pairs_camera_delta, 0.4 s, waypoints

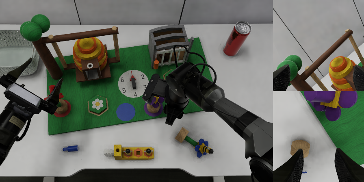R 115 49 807, 4 35 93, 37 -87 32, 40. L -234 -46 678, 36 -80 48, 77 55 33, 81. Camera 889, 0 -41 -91

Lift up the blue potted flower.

R: position x=+60 y=+94 z=+31 rotation rx=-7.7 ry=+10.6 rz=+10.2 grip=-1 | L: position x=+0 y=+0 z=+0 rotation rx=+0.0 ry=+0.1 rz=+0.0 grip=+1
